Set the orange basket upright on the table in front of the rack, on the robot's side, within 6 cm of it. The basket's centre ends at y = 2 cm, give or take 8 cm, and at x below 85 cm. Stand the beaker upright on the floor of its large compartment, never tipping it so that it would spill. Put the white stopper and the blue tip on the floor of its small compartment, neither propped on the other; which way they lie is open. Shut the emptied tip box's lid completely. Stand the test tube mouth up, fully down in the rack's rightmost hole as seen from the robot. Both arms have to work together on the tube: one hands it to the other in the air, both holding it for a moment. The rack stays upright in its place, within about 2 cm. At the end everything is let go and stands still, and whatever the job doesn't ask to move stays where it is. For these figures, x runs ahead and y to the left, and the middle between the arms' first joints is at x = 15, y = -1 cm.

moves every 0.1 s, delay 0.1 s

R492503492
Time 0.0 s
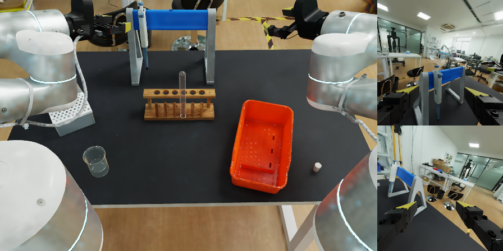C550 R566644477444534576574480564085e647603332 L449642470566532568574484435085e363597327

R483506485499500501500
R467511471498498503491
R459513463497498503491
R452516457496498504489
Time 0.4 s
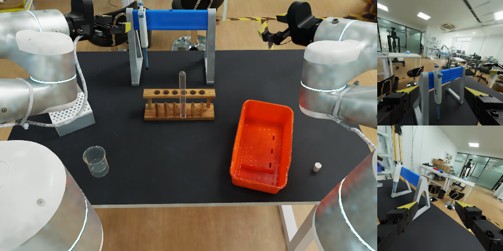C550 R559646470444534576575482563080e646607331 L449642470566532568574484435085e363597327

R448516455497497504493
R444517453497497505490
R445517452496497504492
R445517452496496504489
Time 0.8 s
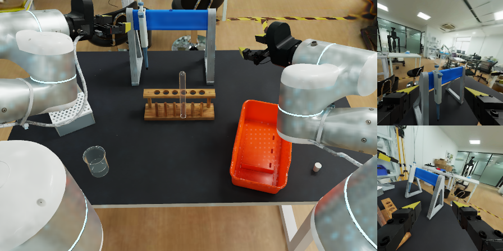C550 R544651456443534575576487564069e645616331 L449642470566532568574484435085e363597327

R445516453497496504493
R446517453496497504490
R446517452496497504493
R450515456497496504491
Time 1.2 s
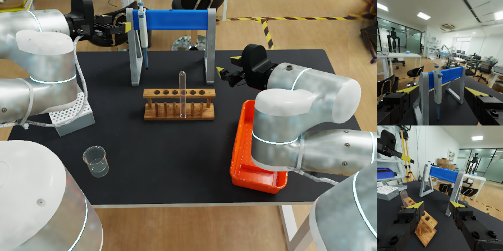C550 R526658439440535572575493565056e639630335 L449642470566532568574484435085e363597327

R455515461497497504494
R469512472498498502495
R475508479498497501500
R489504490
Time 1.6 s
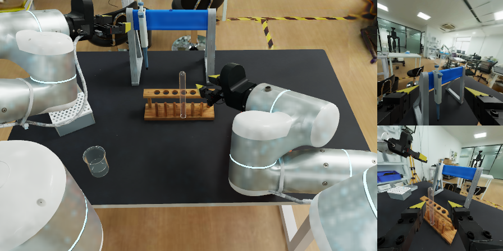C550 R509663425437534569574499568047e629644339 L449642470566532568574484435085e363597327

R494500496
R498500499
R498499499
R498499499
hold
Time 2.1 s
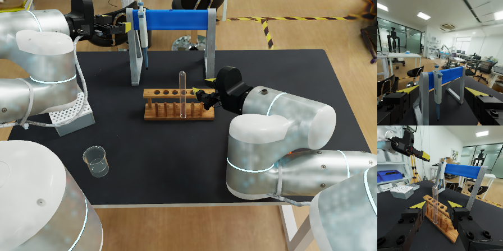C550 R507664423436535568573500568047e628644340 L449642470566532568574484435085e363597327

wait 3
R494503507
R487506513
R481510521
R478511524
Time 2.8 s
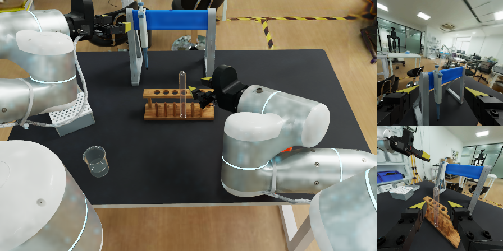C550 R503665426436534568573500569047e625646343 L449642470566532568574484435085e363597327

R479512525
R480511523
R486510518
R491507513
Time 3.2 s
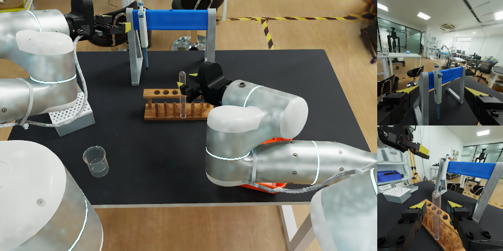C550 R495668434435534568573500569047e617649350 L449642470566532568574484435085e363597327

R496505507500501500460
R498503503500501500460
R500503501500500500468
R501502501500500499482
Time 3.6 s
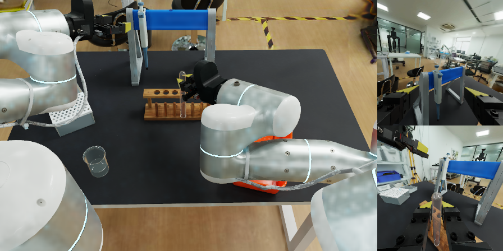C550 R492669437436534569573500568019e614650351 L449642470566532568574484435085e363597327

R502502502500500499482
R502502501500500500482
R502502501
R502502501
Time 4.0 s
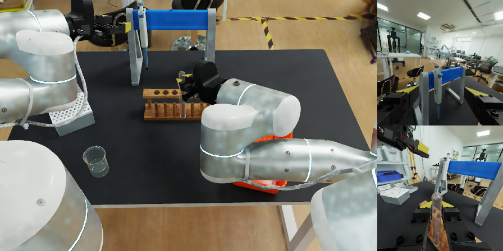C550 R492669437435534568573500569019e614650352 L449642470566532568574484435085e363597327

R502502501
R501502501
R501502501
R501502500
R501491500
R501480500
R498467500
R495459499
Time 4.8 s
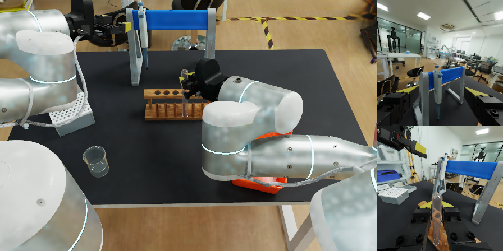C550 R494667437437536569574500567019e615646354 L449642470566532568574484435085e363597327

R494457499
R494457498
R494459498496499507490 L498494489
R495462499490499513490 L497489479500501501500
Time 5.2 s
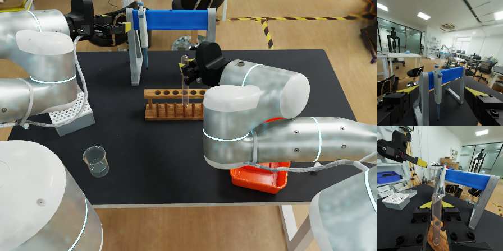C550 R494654437436536568574503567019e616636359 L449642470566532567574484435085e363596325

R498472501482499522490 L494480463501501503492
R502481502476500530490 L493473451501502504492
R510487505473502531490 L497471442501502504488
R512489506472502531490 L500471439501502504491
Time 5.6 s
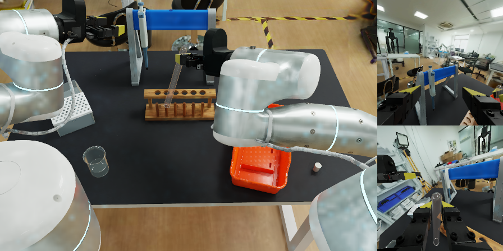C550 R492648437425533558566540563019e621633356 L447635458566534566573487433078e359589316

R512488507473502531490 L511475436501503504487
R512490507473503531490 L516477436501503504491
R512492507473502531490 L527484438500504504487
R511494507472502531490 L533491440500503505491
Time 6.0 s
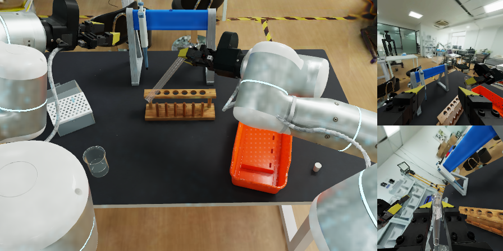C550 R493646437412515546531591529019e630636344 L451624431566538565571494430060e358575295

R514496509472502529490 L539498448500503504489
R511496508473502529490 L542502455500504503492
R510498507478502524490 L533504468500503502493
R508498505482501521490 L526504478499503501500
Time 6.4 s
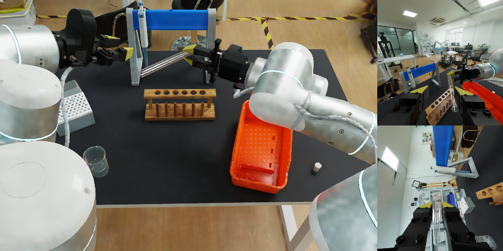C550 R496645439411495545488599488019e634639336 L463623413565541564570500428046e359569290

R506498503487501514490 L514504489
R505500503492501508490 L506502495
R501496501496500505490
R501498501
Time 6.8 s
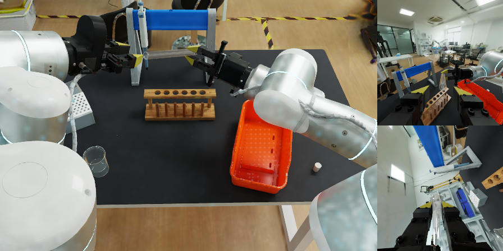C550 R498645440413486547470591471019e634642332 L468624409566542562568500427044e360569292

R501498501
R500498500
R500498500
R500497500
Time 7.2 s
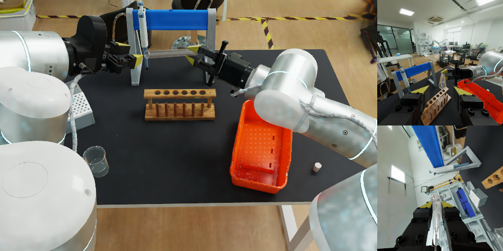C550 R498645440413486548470591471019e634642332 L468624409566542562568500427044e360569292

R499497500
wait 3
L508504507
L516509513
L523513516
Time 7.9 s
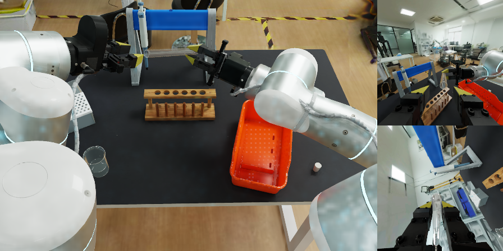C550 R498644440413486548469591471019e634642332 L469625411565542563569500428044e360570296

L524514517
L520511515
L516509512
L509506507500501500460
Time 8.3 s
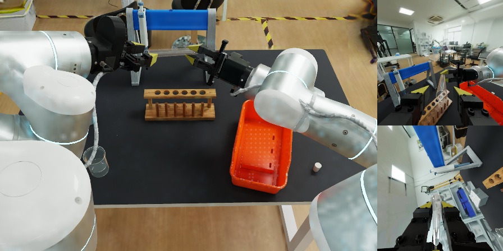C550 R498644440413486548469591471019e634642332 L477629417566542562568500427044e361574312

L504503503500501500460
L501501502500500500471
L500500501500500500481
L500500501500500499481
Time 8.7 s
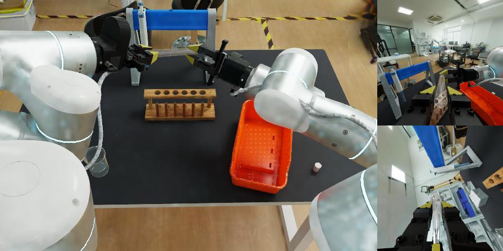C550 R498644440413486548470591471019e634642332 L478630418567542561568500427019e361576315

L500500501500500499481
hold
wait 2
R500500499500500501526
R500500499500500501526
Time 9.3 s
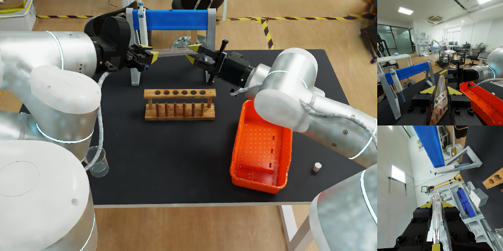C550 R498644440413486548469591471022e634642332 L478630418567542561568499427019e361576315

R501502499500500500520
R503503500
R512504495
R521505490
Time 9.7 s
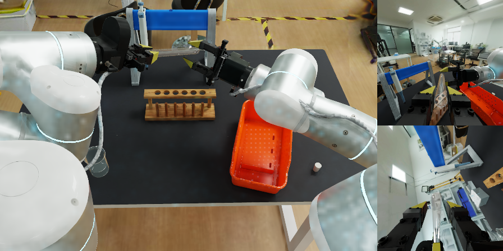C550 R498644440413485547469591472043e636640331 L478630418567542561568499427019e362575316

R535510482503501496500 L506502506496501505490
R545512476507501493500 L512504511493501510490
R544515476518502485500 L525501519489503516490
R539518479527503477500 L533503523485504519490
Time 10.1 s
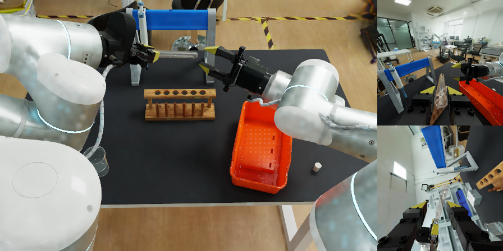C550 R511645433412486546476595483043e646627321 L480632421562553557568498427019e371559321

R531515481531501475500 L538501529485506523490e610386531
R529513483533500473500 L540501531484506525490e626403521
R528512484532498473500 L537501536484505527490e632425515
R527509484532496474500 L537499539484505527490e607458520
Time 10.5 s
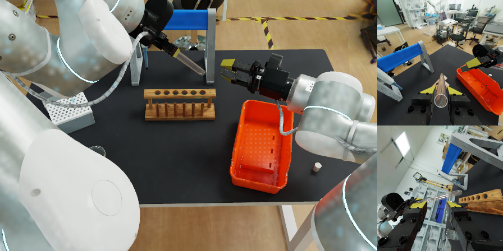C550 R523649426410499543514594532043e652613311 L492637428546581536565497424019e407522332

R528508485533494473500 L538497541484505526490e560495534
R529507486532493473500 L534493549487505523490
R531506487531491472500 L532493549489504518490
R531505487530488472500 L536497542490503516490e517542561
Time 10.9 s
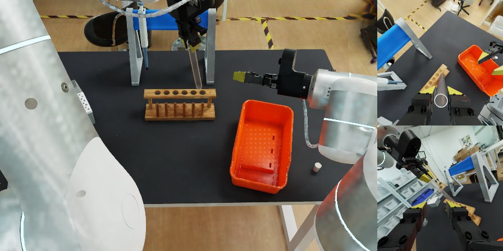C550 R532650419408515536539554575043e654596304 L503640437512599508561499421019e432517344

R531505488529486472496 L528506529495502509490e508537547
R532505488528484472500 L524512521499502501490
R532506488527481472500 L509511506
R533507489526480471500 L503506501e488515511
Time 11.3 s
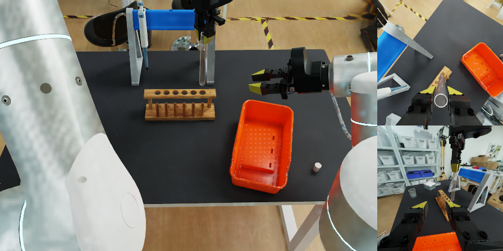C550 R542651412411539526528499596041e652574300 L511643446500600500559500419019e436528359

R534510490525479472500 L502501500e481516509
R532511489523476472500 L506499501
R532515491520475472500 L505501500
R531518491518475472500 L502501500e486514507
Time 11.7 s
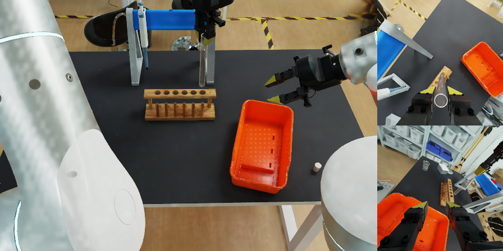C550 R554656405426566515484461591040e646556299 L512643446500600500559500419019e432533362

R529527490515472472500 Le479519509
R528534487513470472500 L505499501
R528542488510470472500
R527548486507470472500 Le483518508
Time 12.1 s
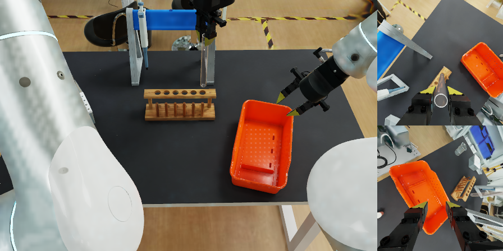C550 R564665401450586509438457566040e638543303 L512643446500600500559500419019e429536364

R522544488504474476500 Le479522509
R517538489502479481500 L503500501
R513527493502486487500
R509519494501490491500
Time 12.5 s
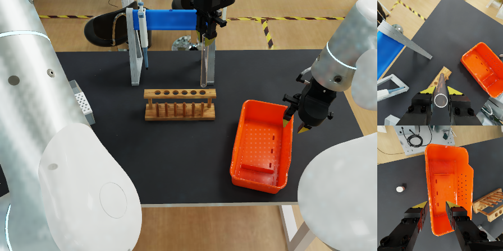C550 R573683397481598504407481531040e628535320 L512644446500600500559500419019e425540366

R507510496500495495500 Le488514505
R504504499 Le490512504
R503501501 L503499500
R502501501
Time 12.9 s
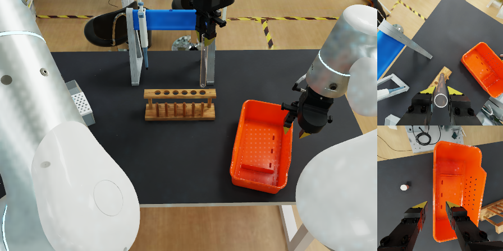C550 R574686395487599503404486524040e625534325 L512644446500600500559500419019e423543367

R502501500
R503501500
R502500500
hold
